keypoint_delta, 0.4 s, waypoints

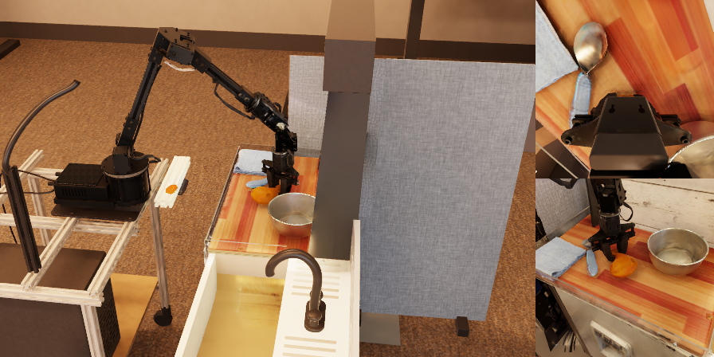R 27 746 1164, 2 100 0, 77 -1 -63, 21. Camera 761, 0 53 85, 100 0 0

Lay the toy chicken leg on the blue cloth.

R490474556514499489476500510
